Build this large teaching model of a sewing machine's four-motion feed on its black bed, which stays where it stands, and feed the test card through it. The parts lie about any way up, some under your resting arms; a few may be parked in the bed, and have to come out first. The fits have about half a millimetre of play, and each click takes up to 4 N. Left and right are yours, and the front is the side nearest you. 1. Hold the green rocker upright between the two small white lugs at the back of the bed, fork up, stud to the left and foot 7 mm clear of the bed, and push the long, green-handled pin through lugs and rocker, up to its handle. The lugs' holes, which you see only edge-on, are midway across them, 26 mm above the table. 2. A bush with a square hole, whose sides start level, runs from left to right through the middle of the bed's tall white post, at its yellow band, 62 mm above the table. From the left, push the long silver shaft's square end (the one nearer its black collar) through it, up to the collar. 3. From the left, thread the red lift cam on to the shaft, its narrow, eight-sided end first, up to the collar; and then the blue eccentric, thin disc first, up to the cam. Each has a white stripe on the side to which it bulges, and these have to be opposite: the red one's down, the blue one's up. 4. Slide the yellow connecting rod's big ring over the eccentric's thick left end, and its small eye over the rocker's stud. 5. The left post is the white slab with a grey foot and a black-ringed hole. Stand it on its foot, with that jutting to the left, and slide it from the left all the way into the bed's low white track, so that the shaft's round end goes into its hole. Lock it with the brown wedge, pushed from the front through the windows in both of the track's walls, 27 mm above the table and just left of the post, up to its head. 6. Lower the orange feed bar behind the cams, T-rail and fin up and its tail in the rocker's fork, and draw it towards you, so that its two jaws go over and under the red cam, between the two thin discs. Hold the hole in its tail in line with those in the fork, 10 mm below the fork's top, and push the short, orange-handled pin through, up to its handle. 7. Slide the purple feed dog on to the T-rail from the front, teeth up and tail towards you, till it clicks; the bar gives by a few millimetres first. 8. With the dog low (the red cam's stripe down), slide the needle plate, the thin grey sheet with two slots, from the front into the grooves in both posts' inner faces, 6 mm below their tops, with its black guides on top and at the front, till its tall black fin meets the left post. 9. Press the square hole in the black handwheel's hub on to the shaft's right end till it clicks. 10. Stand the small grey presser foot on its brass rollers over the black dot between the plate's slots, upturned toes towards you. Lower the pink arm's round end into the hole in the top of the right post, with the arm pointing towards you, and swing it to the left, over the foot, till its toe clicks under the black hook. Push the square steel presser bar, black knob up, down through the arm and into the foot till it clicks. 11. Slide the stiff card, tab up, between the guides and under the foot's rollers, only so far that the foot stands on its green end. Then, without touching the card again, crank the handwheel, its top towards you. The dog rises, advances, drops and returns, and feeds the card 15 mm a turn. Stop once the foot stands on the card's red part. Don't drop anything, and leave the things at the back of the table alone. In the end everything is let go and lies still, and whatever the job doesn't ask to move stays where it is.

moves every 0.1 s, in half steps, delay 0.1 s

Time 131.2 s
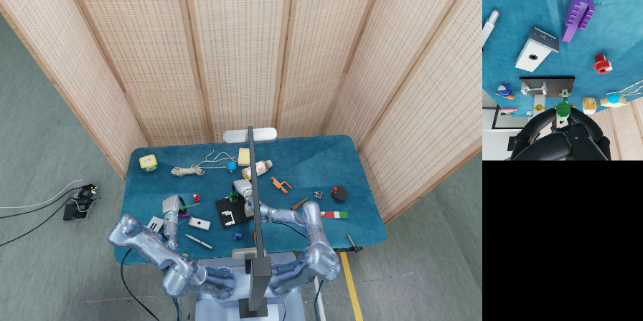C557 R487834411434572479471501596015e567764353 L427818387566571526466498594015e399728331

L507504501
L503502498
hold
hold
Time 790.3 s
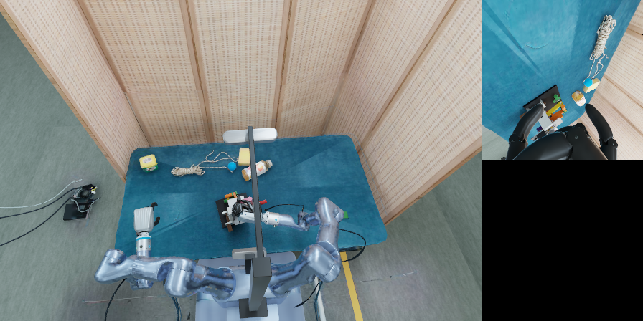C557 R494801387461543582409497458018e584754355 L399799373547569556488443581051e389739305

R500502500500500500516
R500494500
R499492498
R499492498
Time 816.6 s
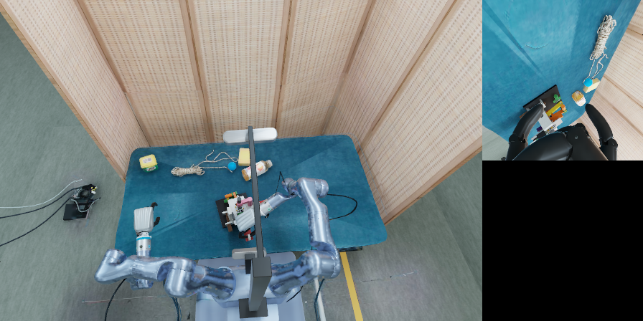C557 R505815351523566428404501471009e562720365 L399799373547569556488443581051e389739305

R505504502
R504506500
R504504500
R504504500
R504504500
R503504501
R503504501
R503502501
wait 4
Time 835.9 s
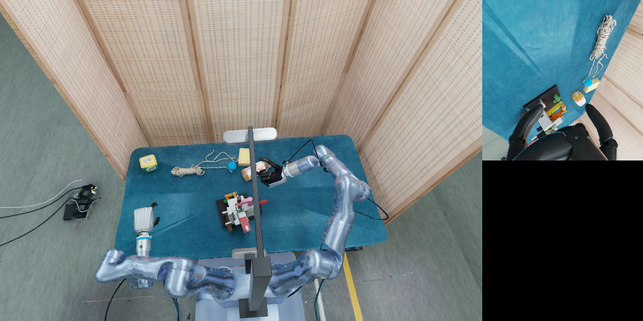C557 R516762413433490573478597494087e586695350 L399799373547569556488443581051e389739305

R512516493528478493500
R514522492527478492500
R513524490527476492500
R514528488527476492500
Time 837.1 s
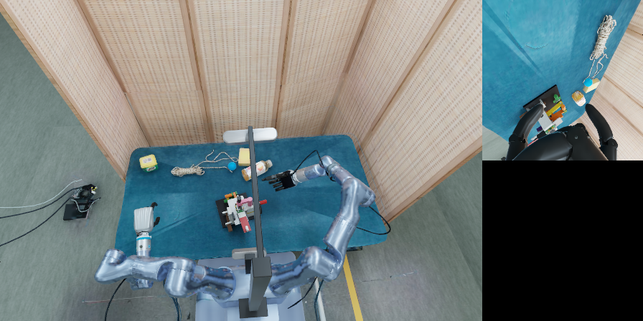C557 R526782404403478514486589544087e594706351 L399799373547569556488443581051e389739305

R524558489525476488500
R524564489521478488500
R523566492519480489500
R518558492514484492500
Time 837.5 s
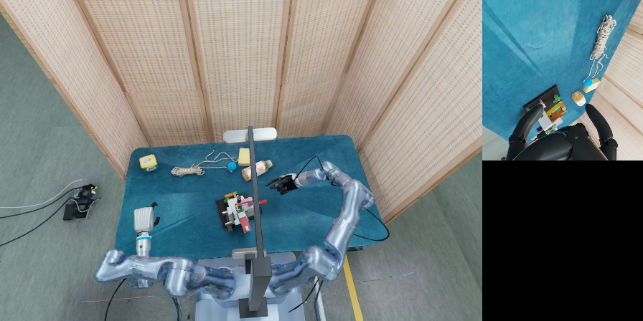C557 R531793402401485495485582555087e597712352 L399799373547569556488443581051e389739305

R518558495512486493500
R518564495514486492500
R519566494514486492500
R511544496509490495500
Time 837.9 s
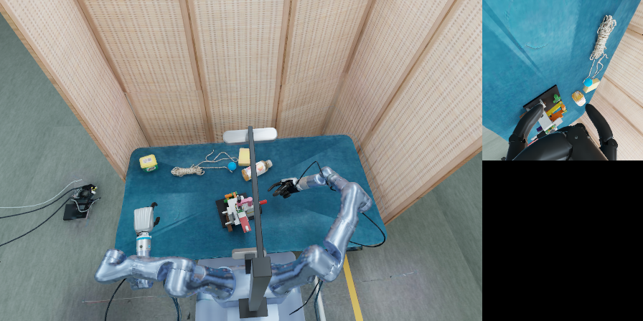C557 R535807400402493481482577562087e598721353 L399799373547569556488443581051e389739305

R511536499507494496500
R508536498509492495500
R510536497507494496500
R506526499505494497500
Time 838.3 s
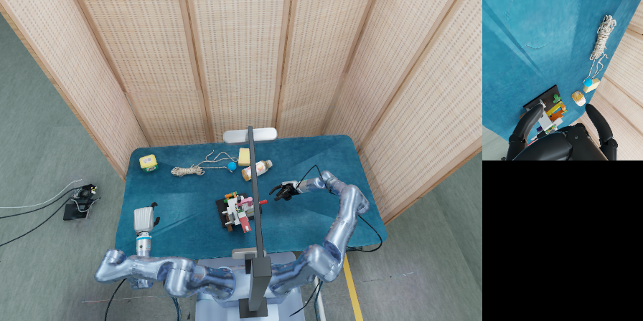C557 R537813400403496476481574564087e598726353 L399799373547569556488443581051e389739305

R506520499505496497500
R503516498503496498500
R503516498503496498500
R503514498
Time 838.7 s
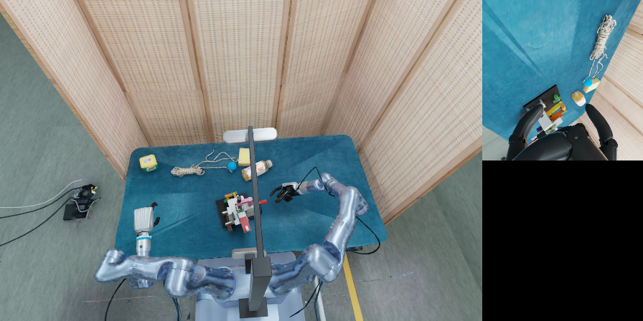C557 R538818399404499473481572566087e598729353 L399799373547569556488443581051e389739305

R504512500503496498500
R504514500
R502510499
R501504497
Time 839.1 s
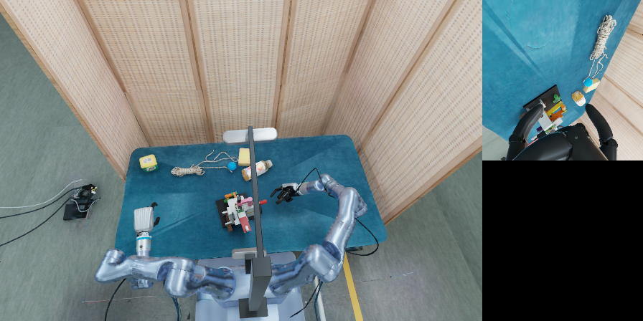C557 R539820399404500471480571567087e598731353 L399799373547569556488443581051e389739305

hold
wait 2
Re516520487
Re528542473
R503504496e527558467
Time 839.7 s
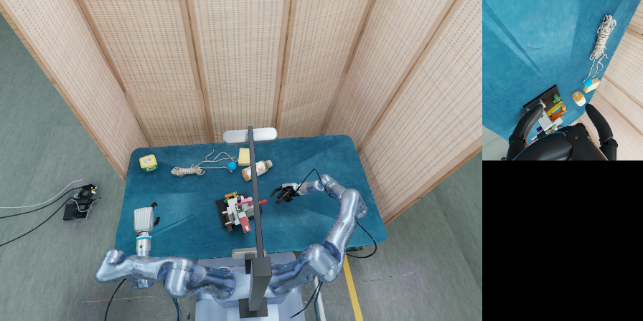C557 R538820400404499472480572567088e600734351 L399799373547569556488443581051e389739305

R503506496e521562468
R503504496e510566469
R503504498e502568471
R503504498e493568474
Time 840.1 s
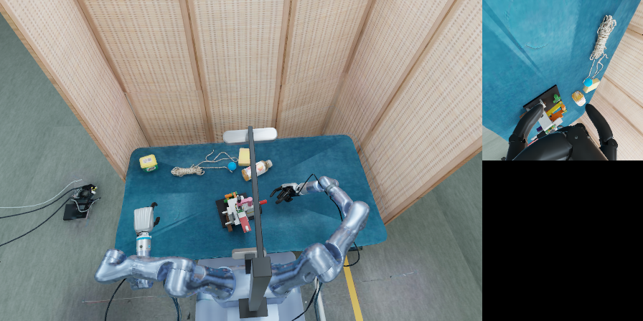C557 R538820400404500471480571567088e603748344 L399799373547569556488443581051e389739305

R503504496e483568477
R503504496e473566481
R501504497e475548489
hold
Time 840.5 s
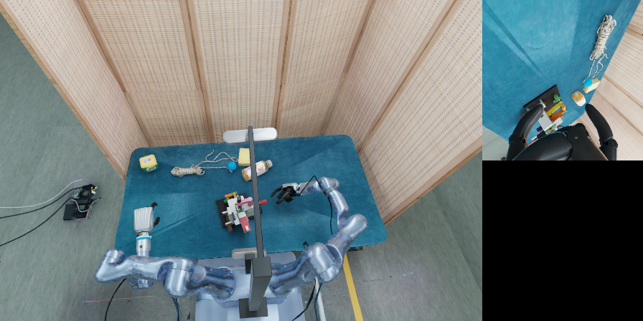C557 R539820399404500471480571567088e600759341 L399799373547569556488443581051e389739305

hold
hold
hold
R480500493
R466500489
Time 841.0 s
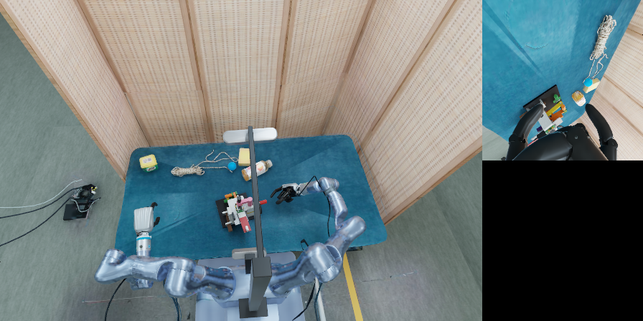C557 R538820399404500471480571567088e599761340 L399799373547569556488443581051e389739305

R464500488
R483502494
R485502494
R483502494
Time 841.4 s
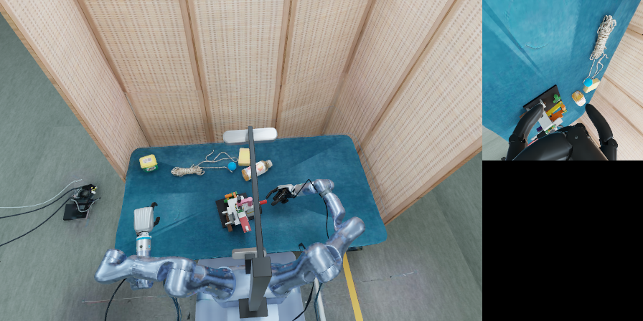C557 R533820397404500471480571567088e598762340 L399799373547569556488443581051e389739305

R480500493
R488502495
R491502496
R488502495
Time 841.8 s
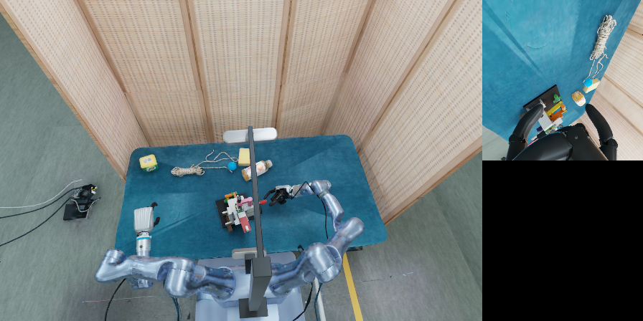C557 R530820396404500471480572567088e598763339 L399799373547569556488443581051e389739305

R484500495
R485500494
R492500498
R497502499
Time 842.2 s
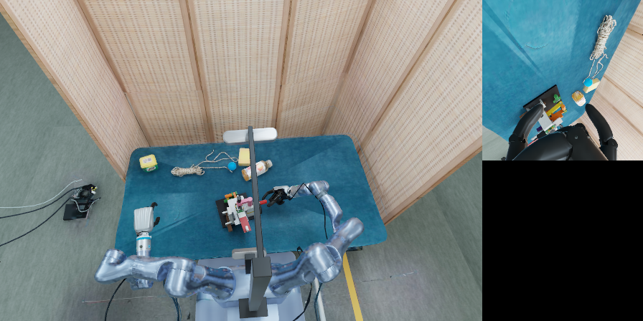C557 R528820396404500471480571567088e598763339 L399799373547569556488443581051e389739305

hold
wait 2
R499494494
R501488490
R507486487
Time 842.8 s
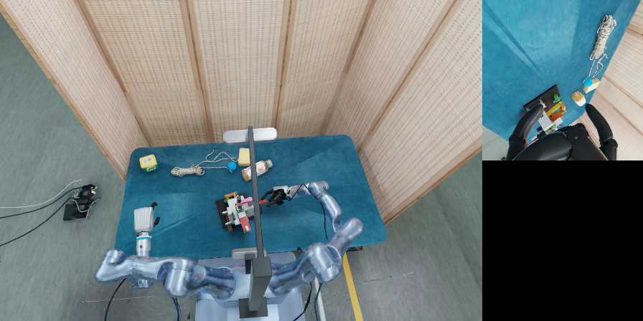C557 R527820395404500471480571567088e598764339 L399799373547569556488443581051e389739305

R507488484
R509490479
R511492475
R513498474
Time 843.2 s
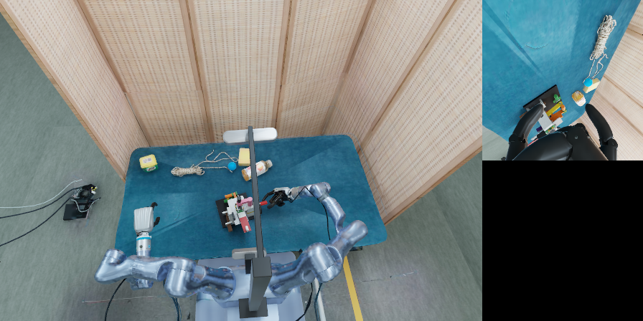C557 R528817391404500471479571567088e601763335 L399799373547569556488443581051e389739305

R511500475
R511506474
R511508474
R510514476
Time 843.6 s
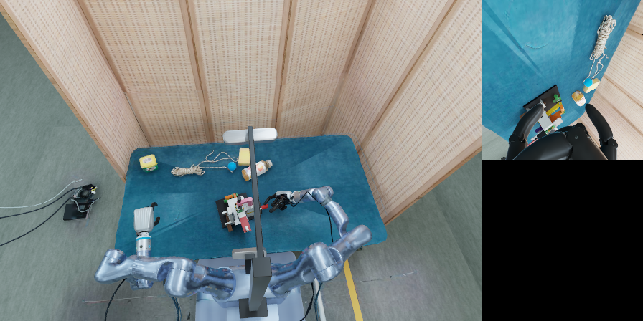C557 R530817386404500471480571567088e604764331 L399799373547569556488443581051e389739305

R506516478
R505522481
R505524484
R503526489
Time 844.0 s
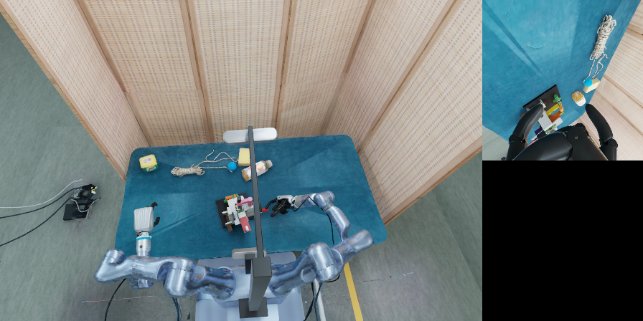C557 R531821382404500471480571567088e605766327 L399799373547569556488443581051e389739305

R502526492
R501526497
R500526500
R499524503
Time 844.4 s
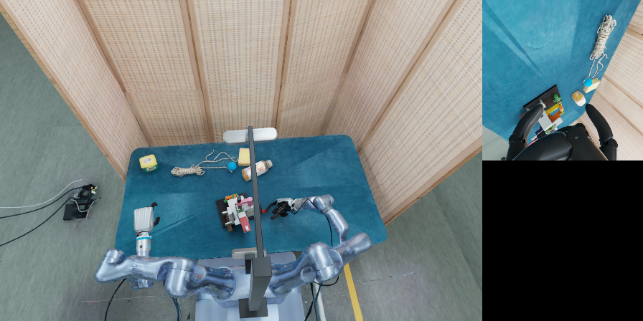C557 R532827381404500471480571567088e604768326 L399799373547569556488443581051e389739305

R497522506
R496520509
R496518509
R495514512
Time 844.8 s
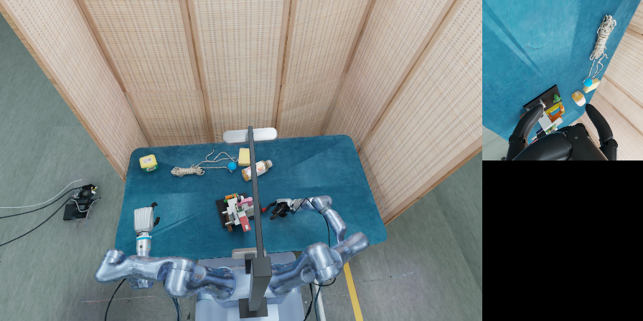C557 R531830383404500471480571567088e602770327 L399799373547569556488443581051e389739305

R494512515
R493510516
R493508516
R491504521
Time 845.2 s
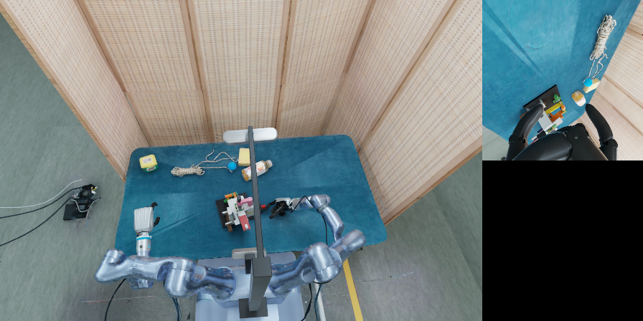C557 R531833386404501471480572567088e599770330 L399799373547569556488443581051e389739305

R488500527
R486494533
R484488534
R486478533
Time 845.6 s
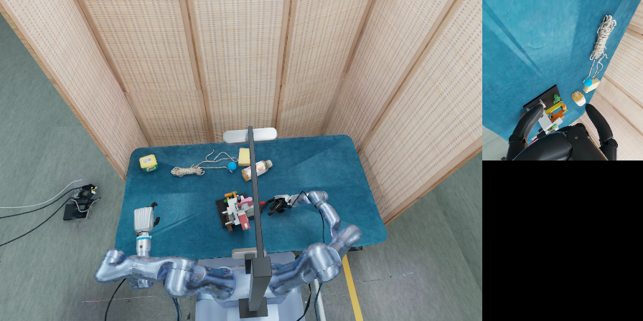C557 R529834391404501471480572567088e596769334 L399799373547569556488443581051e389739305

R487472530
R491466525
R492462518
R496462509
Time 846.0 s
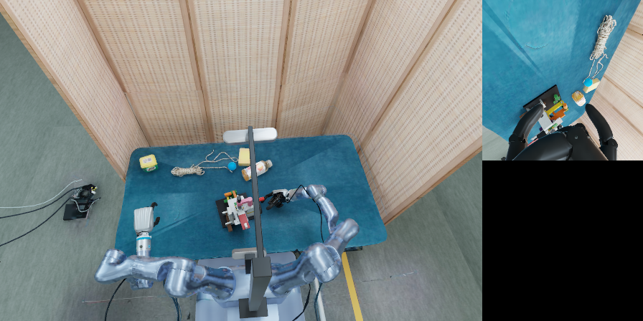C557 R527828396404500471480572567088e595766339 L399799373547569556488443581051e389739305

R499462503
R503466496
R505470493
R507474487
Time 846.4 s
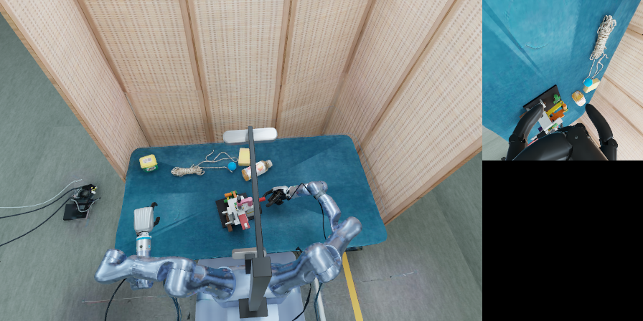C557 R527821396404500471480572567088e597764339 L399799373547569556488443581051e389739305

R509478483
R510482481
R509486479
R510492476
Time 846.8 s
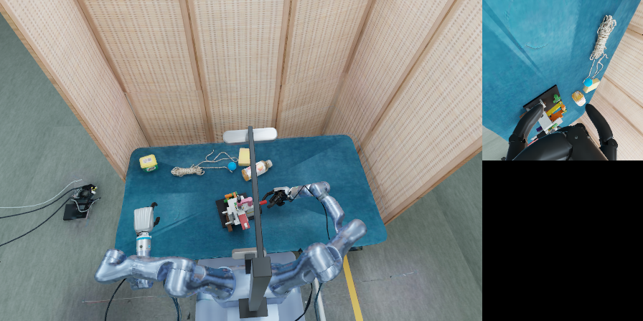C557 R528817392404500471480571567088e601763336 L399799373547569556488443581051e389739305

R511496475
R513502474
R512504473
R511510474
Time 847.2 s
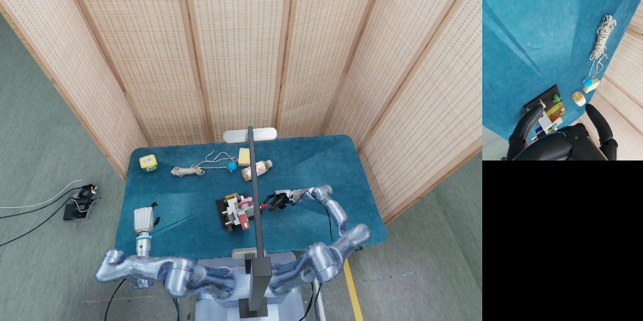C557 R529817388404500471479571567088e603764333 L399799373547569556488443581051e389739305

R510514476
R507518480
R505520481
R505524484
